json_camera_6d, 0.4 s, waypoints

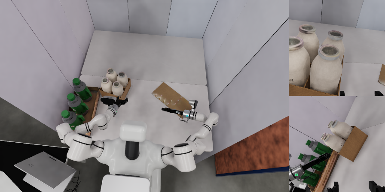R 148 95 1216, -88 -18 44, 44 4 90, 63. L -168 19 1291, 26 -43 86, 97 12 -23, 63. Camera 1354, 2 -46 -89
{"right": {"position": [0.148, 0.095, 1.216], "rotation": [0.177, -0.983, -0.043, 0.440, 0.040, 0.897], "gripper": 0.063}, "left": {"position": [-0.168, 0.019, 1.291], "rotation": [-0.001, -0.895, -0.446, 0.966, 0.115, -0.233], "gripper": 0.063}}

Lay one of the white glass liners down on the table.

{"right": {"position": [0.148, 0.095, 1.215], "rotation": [0.178, -0.983, -0.042, 0.441, 0.041, 0.897], "gripper": 0.063}, "left": {"position": [-0.219, -0.029, 1.266], "rotation": [0.077, -0.957, -0.280, 0.996, 0.086, -0.021], "gripper": 0.063}}
